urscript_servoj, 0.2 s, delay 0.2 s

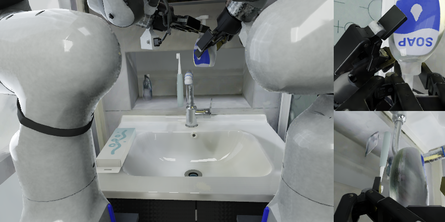R joints 16 -23 -1 -154 74 161 -102, 489 -65 290, 55 48 -69, -73 67 -11, 89. L joints -20 -18 9 -147 -95 129 122, 484 -52 360, 36 -88 -31, 92 39 -4, 34. Camera -305 -6 375, 94 9 -34, 8 -100 -5
servoj([0.2786, -0.3965, -0.0193, -2.6910, 1.2888, 2.8115, -1.7856]) # right
rq_move(0) # right
servoj([-0.3546, -0.3099, 0.1603, -2.5579, -1.6528, 2.2523, 2.1343]) # left
rq_move(158) # left

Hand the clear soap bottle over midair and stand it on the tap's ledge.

servoj([0.2996, -0.3601, -0.0233, -2.6657, 1.3778, 2.8518, -1.8709]) # right
rq_move(255) # left
